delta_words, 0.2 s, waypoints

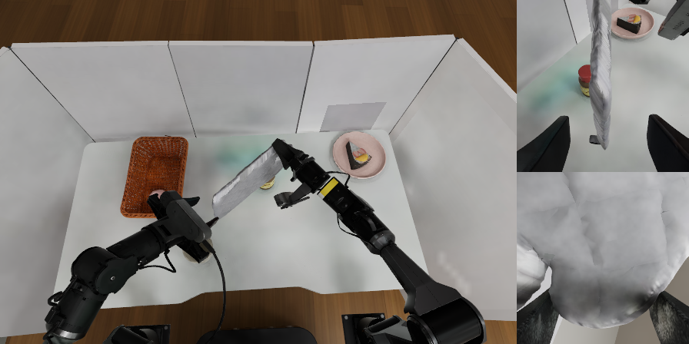R 59 616 354, -68 -5 74, -33 -88 -36, 59. L -112 615 191, 56 59 59, 69 7 -72, 56. Camera 1006, 1 91 42, 100 -1 0

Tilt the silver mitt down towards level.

R right 0 tipaway 0 close 22 L right 12 down 5 away 21 tipnear 2 tipleft 1 close 1
